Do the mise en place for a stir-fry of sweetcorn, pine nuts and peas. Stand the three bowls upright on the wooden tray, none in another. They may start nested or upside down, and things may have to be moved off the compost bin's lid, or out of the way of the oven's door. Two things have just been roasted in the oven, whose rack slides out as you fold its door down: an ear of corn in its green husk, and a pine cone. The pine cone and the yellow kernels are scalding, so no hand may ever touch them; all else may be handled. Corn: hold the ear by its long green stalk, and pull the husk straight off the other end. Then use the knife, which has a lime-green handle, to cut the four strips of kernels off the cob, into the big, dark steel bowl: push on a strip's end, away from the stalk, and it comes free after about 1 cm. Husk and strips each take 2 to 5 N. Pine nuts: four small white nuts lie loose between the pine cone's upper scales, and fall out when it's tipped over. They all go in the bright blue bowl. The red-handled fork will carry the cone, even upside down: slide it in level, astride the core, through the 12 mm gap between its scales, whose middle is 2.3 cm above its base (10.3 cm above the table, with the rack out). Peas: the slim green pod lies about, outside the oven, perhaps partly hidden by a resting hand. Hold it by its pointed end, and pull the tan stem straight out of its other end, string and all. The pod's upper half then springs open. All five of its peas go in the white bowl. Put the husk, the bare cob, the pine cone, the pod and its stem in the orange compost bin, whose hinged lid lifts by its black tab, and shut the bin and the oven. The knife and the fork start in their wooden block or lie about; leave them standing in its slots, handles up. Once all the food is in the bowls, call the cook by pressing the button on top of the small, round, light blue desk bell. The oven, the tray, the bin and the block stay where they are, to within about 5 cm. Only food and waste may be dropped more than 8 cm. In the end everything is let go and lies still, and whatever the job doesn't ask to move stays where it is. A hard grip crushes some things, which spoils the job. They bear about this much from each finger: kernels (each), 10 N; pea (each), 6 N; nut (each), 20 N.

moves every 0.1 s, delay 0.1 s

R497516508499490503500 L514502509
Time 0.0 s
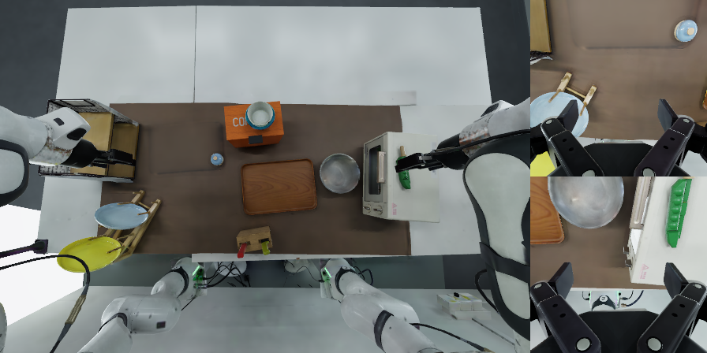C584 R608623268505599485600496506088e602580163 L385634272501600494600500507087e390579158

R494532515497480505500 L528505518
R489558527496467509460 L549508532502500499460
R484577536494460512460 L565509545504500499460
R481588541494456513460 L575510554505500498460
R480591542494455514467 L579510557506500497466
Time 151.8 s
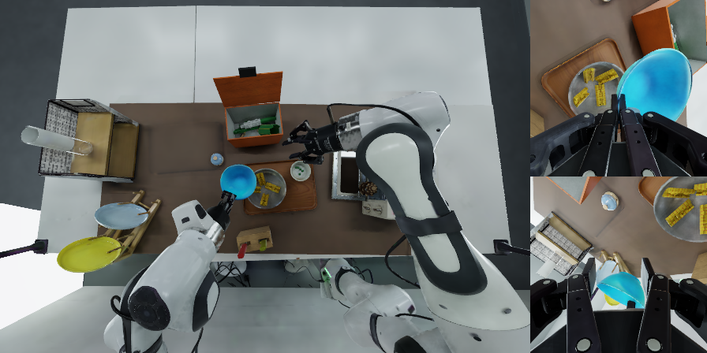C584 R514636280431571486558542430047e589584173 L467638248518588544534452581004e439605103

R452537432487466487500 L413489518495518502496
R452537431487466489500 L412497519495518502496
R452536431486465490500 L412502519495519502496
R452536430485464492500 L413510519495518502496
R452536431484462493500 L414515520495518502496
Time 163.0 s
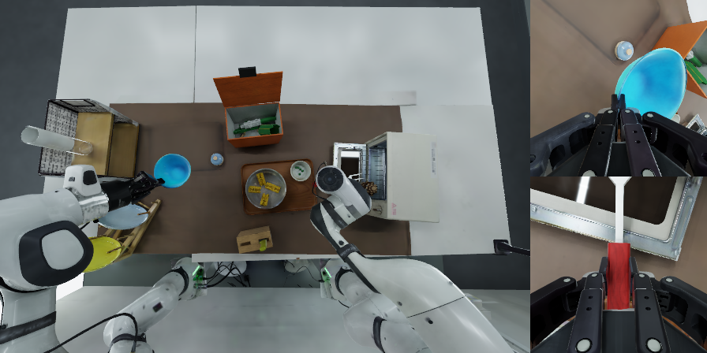C584 R578696264538592504520496402022e594580162 L413641259531590531562456565003e417584121

R499503501504501500490
R500505500503501500490
R500506500503501500490
R500507500503501500490
R500508500503502500490
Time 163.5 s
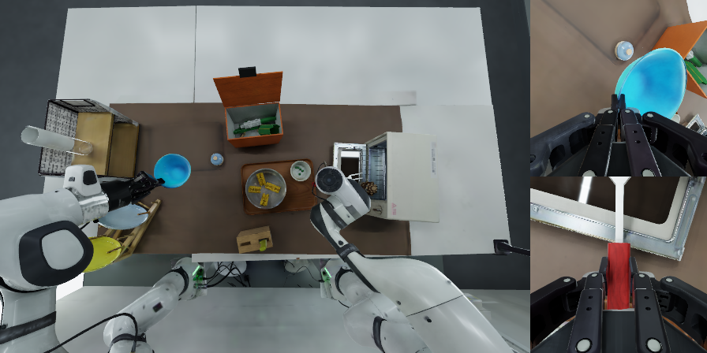C584 R578697264538592505520497402022e594580162 L413641259531590531562456565003e417584121

R500507499503502500490
R500505499
R500503499
R500502499
hold
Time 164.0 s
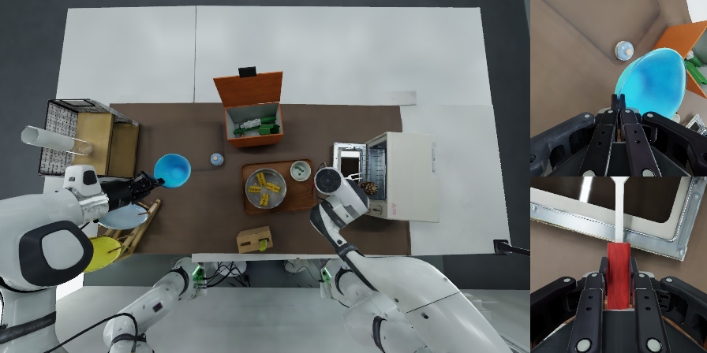C584 R578698264538592506519498402022e593580163 L413641259531590531562456565003e417584121

hold
hold
hold
R500498498
R500498498
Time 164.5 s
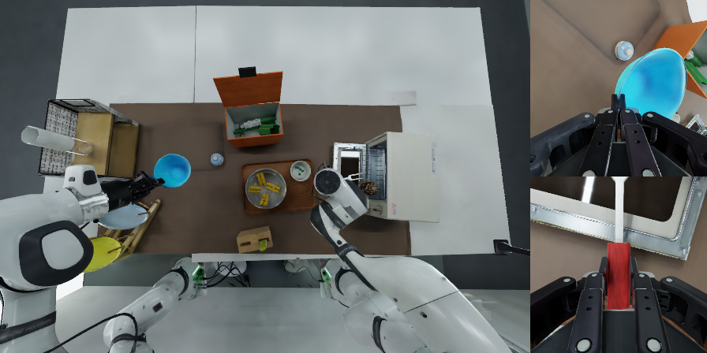C584 R578699264538592507518500402022e593580163 L413641259531590531562456565003e417584121

R500498498
R500498499
R500498499
R500498499
R499498500
R499498500
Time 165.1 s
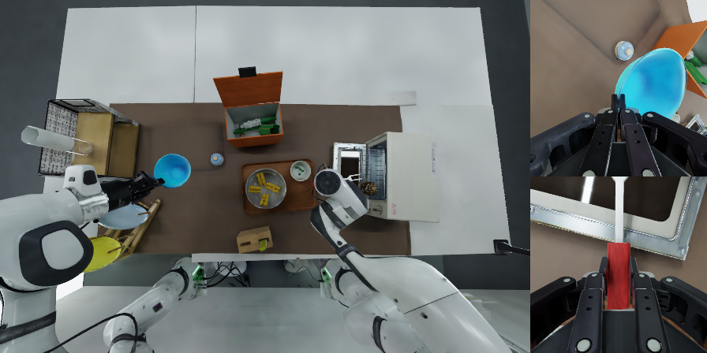C584 R578699264538592507518500402022e594580163 L413641259531590531562456565003e417584121

R499498501
hold
hold
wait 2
R491497495499497500490
R482494488499495500490
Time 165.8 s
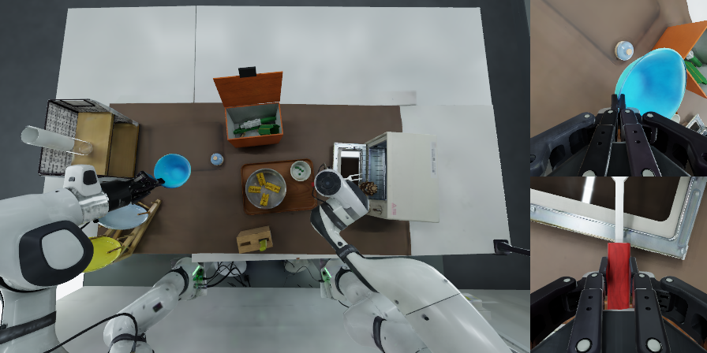C584 R578699264538592507518500402022e594580161 L413641259531590531562456565003e417584121

R475491482499493500490
R471489477499492500490
R471488474499492500490
R472488472499492500490
R482490466498494500490
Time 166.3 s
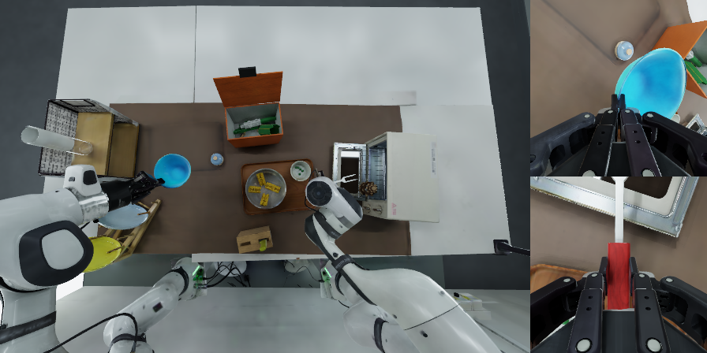C584 R569696259537592511526501404022e594579158 L413641259531590531562456565003e417584121

R491492459498496500490
R501494454498498500490
R506495451
R511495463
R513496475499502501490
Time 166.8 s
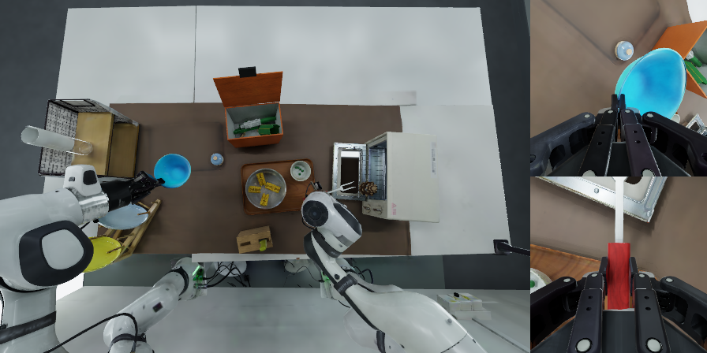C584 R567694247537592513532501405022e598578149 L413641259531590531562456565003e417584121

R509497486498503501490
R505499492498503501490
R503500496498502500490
R501501497
R501501497
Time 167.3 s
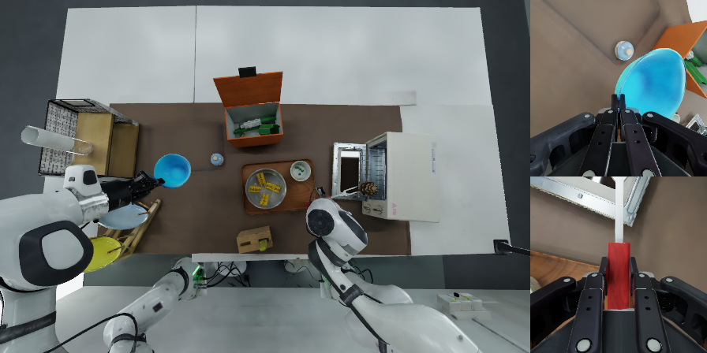C584 R569693243537592513531501405022e601577143 L413641259531590531562456565003e417584121

R501500497
R500500498
R499500498
R498500499
R496500499
R496500499
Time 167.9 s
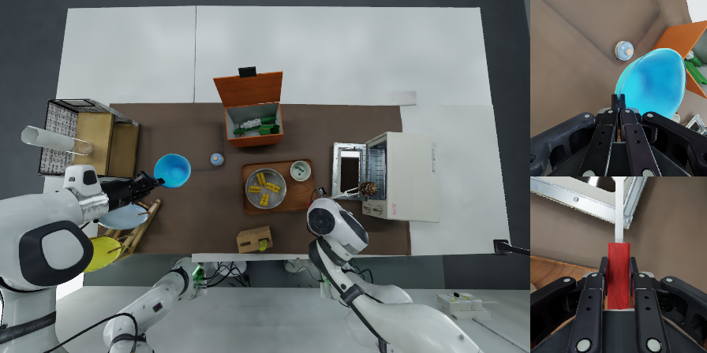C584 R570693243537592512529500404022e601577143 L413641259531590531562456565003e417584121

R497499500
R498499501
R499499501
hold
hold
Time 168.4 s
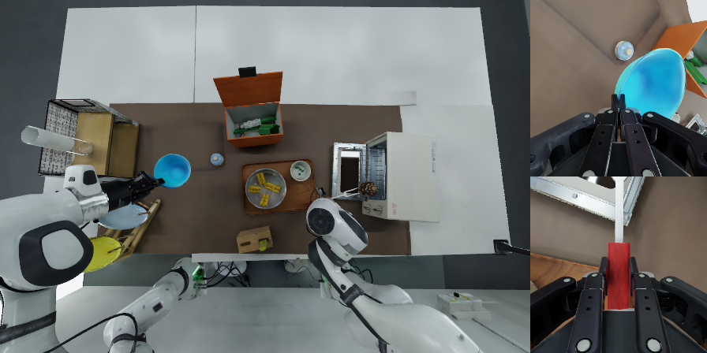C584 R570693242537592511529500404022e601577144 L413641259531590531562456565003e417584121

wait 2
R503501503499501500490
R506501504
R509501506500502500490
R511502508500503500490
R512502509
R513502509500503500490
R514502510
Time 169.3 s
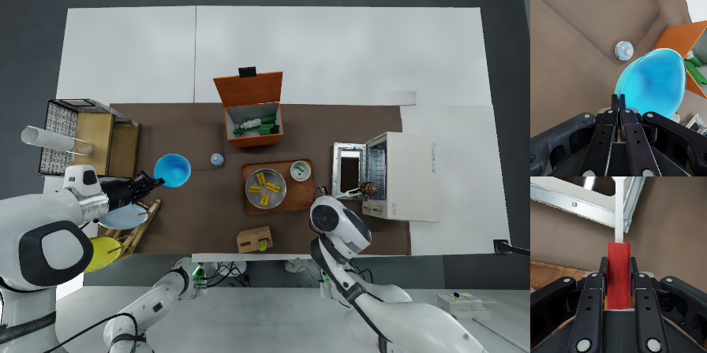C584 R572692243537593510526500403022e602577144 L413641259531590531562456565003e417584121

R514503511500503499490
R514503511
R514503512500503499490
R515503512
R515503512500503499490
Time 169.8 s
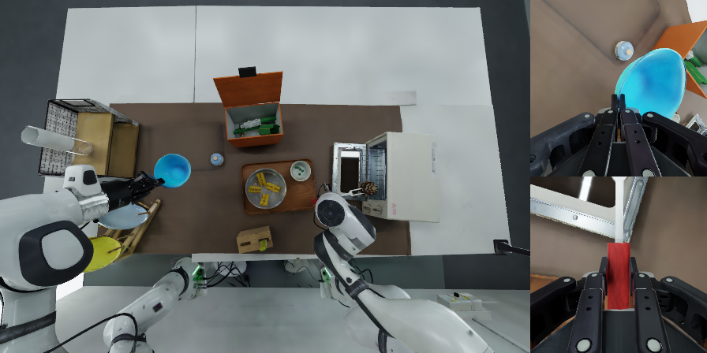C584 R576692245537593508522500402022e602577145 L413641259531590531562456565003e417584121

R512503510
R509503508
R506503507
R504502506
R504502505
